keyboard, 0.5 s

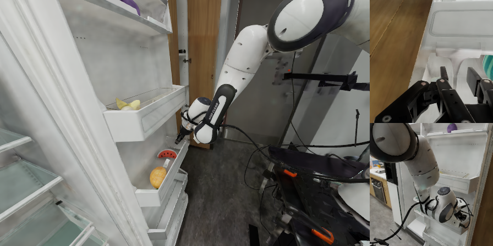R -59 444 622, -42 85 32, -40 14 -90, 32. Camera 521, -1 45 89, 100 3 0

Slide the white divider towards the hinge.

> a18 s57 k2 q2 j1 x1
